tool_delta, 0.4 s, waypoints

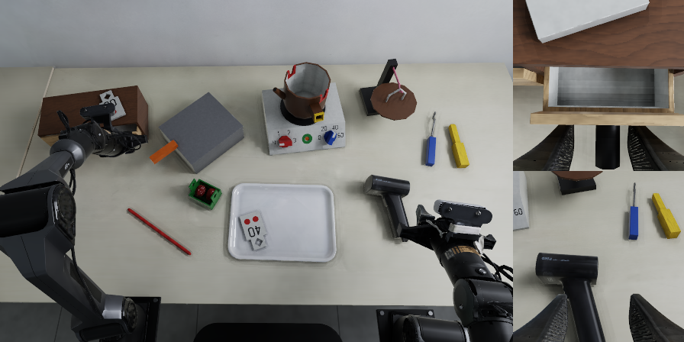R 333 678 210, 11 62 78, 99 0 -14, 45. L -377 795 441, -6 90 44, 99 -1 14, 40. Camera 855, -3 91 41, 100 3 0

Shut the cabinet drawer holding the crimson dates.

R500500500500500500501 L526500506501502501499
